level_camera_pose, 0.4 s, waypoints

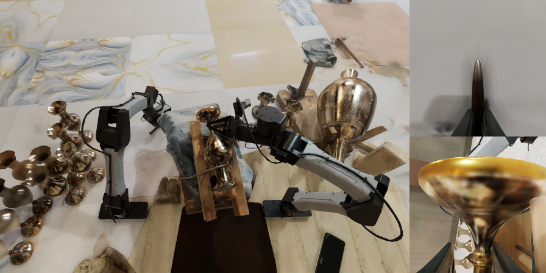R 29 556 368, -93 17 31, 24 95 20, 29. L -239 928 625, 13 98 11, 78 -4 -63, 9. Camera 942, 1 86 51, 100 -1 0
R507639342407517531524595520029 L440732406513598511578496437009

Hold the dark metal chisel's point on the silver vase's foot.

R508638341410529533538589524029 L441732405514599509577495437000
